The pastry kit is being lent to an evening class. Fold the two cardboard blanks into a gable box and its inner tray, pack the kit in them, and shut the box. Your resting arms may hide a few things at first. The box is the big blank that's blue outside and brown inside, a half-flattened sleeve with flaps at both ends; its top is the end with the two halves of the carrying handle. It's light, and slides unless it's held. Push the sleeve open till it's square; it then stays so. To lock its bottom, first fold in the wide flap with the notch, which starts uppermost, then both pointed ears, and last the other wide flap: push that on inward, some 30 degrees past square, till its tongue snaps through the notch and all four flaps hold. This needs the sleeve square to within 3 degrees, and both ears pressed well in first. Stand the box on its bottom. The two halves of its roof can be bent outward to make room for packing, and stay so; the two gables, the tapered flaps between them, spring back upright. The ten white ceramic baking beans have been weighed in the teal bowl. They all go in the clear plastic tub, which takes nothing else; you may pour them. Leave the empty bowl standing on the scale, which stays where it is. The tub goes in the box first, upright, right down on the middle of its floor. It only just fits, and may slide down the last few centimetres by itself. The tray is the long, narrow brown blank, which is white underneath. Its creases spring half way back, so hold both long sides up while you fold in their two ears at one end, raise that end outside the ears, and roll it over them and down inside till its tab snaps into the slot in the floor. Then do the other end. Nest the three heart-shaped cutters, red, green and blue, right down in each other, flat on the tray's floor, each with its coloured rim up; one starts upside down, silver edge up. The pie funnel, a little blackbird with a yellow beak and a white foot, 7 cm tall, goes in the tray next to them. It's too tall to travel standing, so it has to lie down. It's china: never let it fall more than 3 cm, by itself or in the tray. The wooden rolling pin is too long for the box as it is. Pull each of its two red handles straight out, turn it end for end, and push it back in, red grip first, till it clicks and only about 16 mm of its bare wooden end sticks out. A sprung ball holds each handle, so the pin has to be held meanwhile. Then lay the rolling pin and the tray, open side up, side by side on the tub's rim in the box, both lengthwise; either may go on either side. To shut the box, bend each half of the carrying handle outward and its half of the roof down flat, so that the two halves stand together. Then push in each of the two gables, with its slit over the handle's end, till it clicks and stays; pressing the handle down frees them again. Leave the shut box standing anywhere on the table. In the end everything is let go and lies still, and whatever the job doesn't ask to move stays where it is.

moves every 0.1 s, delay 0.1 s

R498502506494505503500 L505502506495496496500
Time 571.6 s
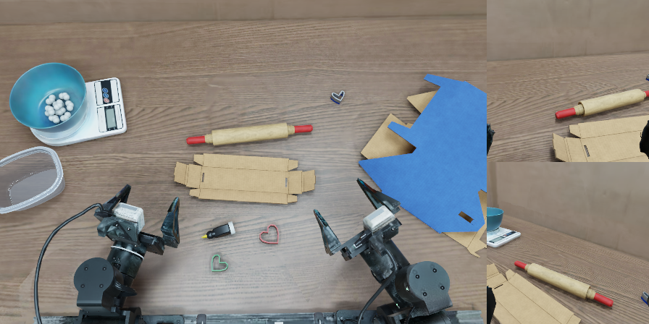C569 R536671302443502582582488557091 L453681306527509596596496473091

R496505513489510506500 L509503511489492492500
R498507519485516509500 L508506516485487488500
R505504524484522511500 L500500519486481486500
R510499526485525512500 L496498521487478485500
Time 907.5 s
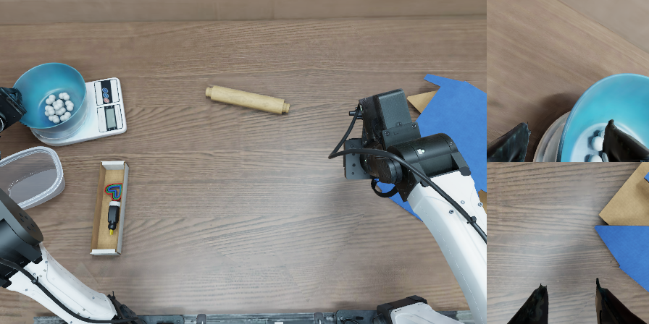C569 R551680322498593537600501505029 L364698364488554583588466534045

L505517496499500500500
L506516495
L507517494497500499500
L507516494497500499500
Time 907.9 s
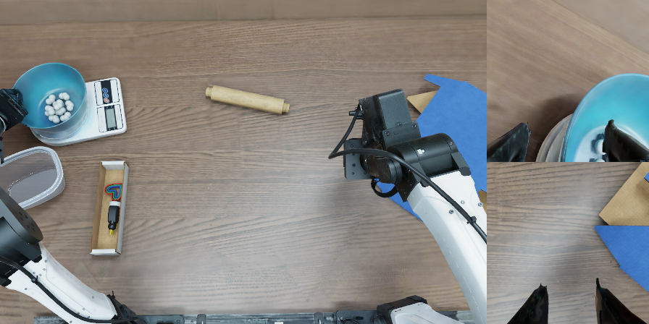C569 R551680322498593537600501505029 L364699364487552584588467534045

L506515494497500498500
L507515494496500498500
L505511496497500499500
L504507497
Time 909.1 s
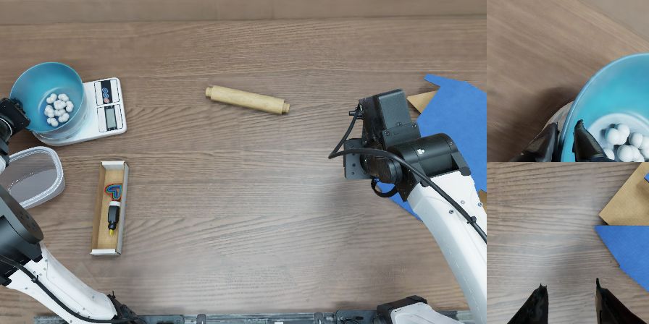C569 R551680322498593537600501505029 L366702363488555583588467534009

L499499500500500500492
L498484501501500501492
L497468503503500502492
L498466502502500501492
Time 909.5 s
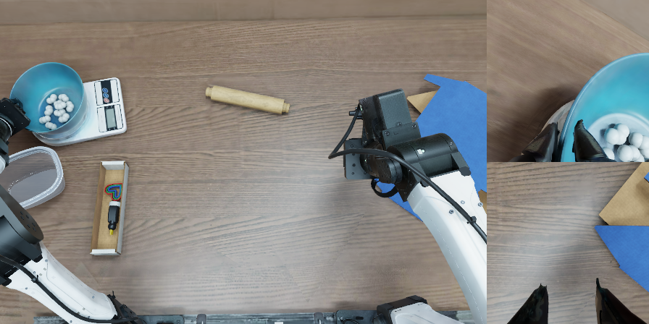C569 R551680322498593537600501505029 L366703363489556582588466535009

L499464501502500501492
L498463503504500503492
L496462505506500505492
L495461506507501505492
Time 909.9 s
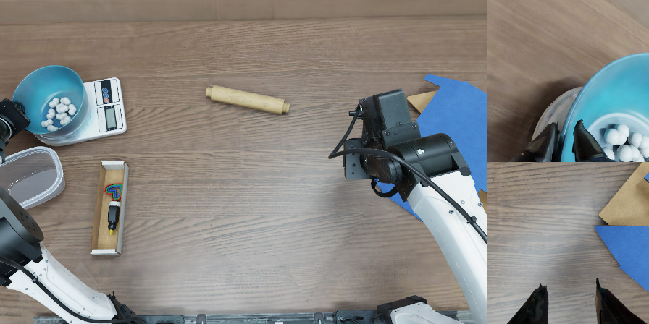C569 R551680322498593537600501505029 L367704361491560579586465537009

L495462506507501505492
L495461506508500505492
L495461506508500505492
L495464506507500505492
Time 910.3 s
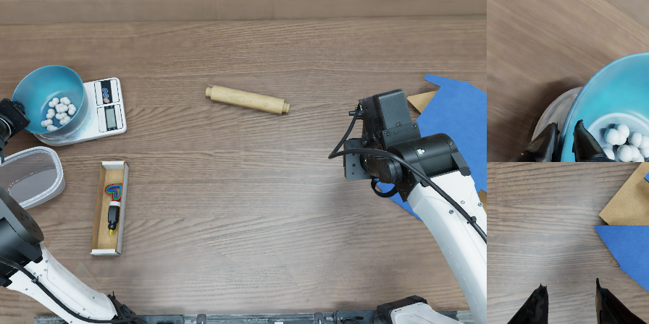C569 R551680322498593537600501505029 L367702361491560579586465536009

L496472505506500504492
L498486503503500502492
hold
L500504500
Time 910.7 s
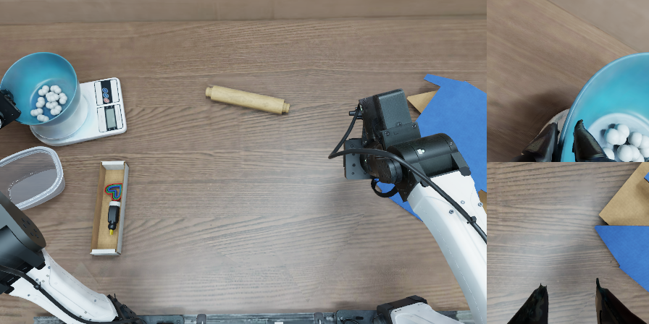C569 R551680322498593537600501505029 L365693363488555583588467534009

L500504500
L500504500
L501504500
L501504500
L500503500
L500503500
L500503500
L501503500
L491484490499501503492
L482464480497502506492
L475461471496505511492
L471460467496507516492
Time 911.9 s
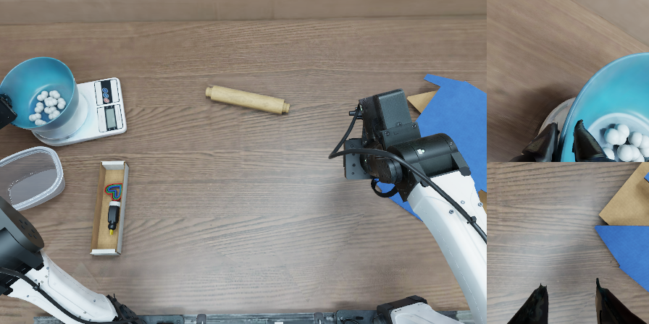C569 R551680322498593537600501505029 L364692359490560579588468536009

L478468472497508516492
L482481472494509515492
L482488469492510513492
L483489472493509512492
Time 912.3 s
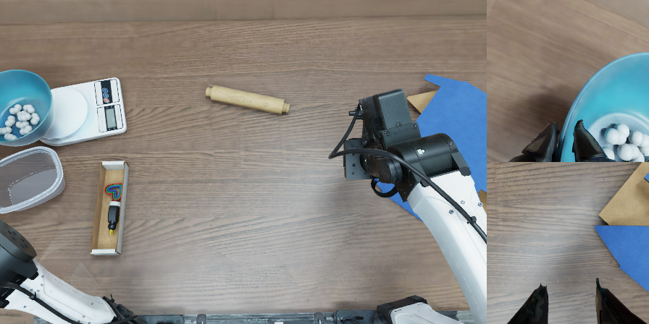C569 R551680322498593537600501505029 L355686348488565575592480533009

L478487471494509514492
L479492468492510513492
L482495472492510511492
L480494471492510512492
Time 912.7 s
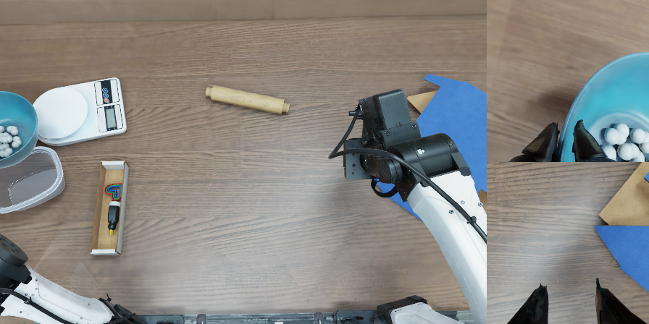C569 R551680322498593537600501505029 L348683338486570570596491528009

L479496469491510513492
L481501472491509511492
L478502469490509511492
L477504467488509511492
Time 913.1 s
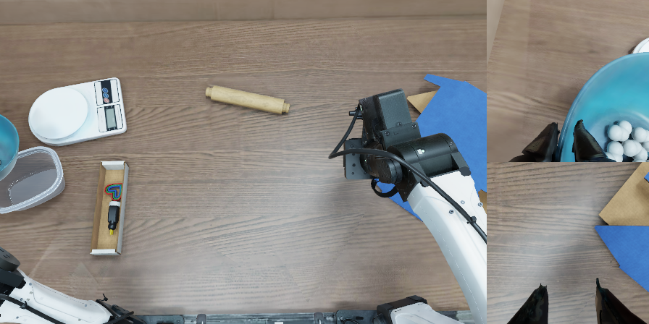C569 R551680322498593537600501505029 L342678328484573566598503520009

L479507470489508510492
L479507467488509511492
L480506464486511511492
L484507472488509509492
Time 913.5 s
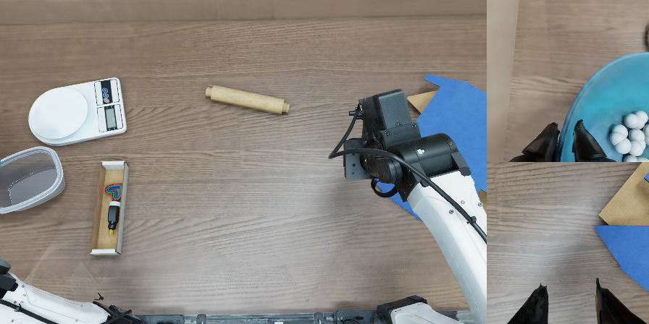C569 R551680322498593537600501505029 L336675318481577561598515512009

L494504486488507513492
L507504497486506515492
L516501503484504517492
L522493504483502520492
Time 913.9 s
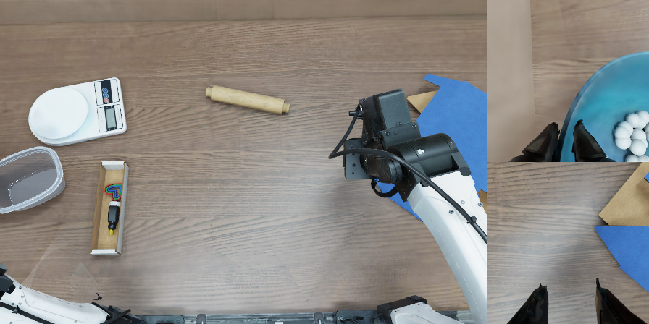C569 R551680322498593537600501505029 L333675314474580554596529503009

L521488503484500522492
L520490500483498522492
L520496499482497522492
L520500498481497522492
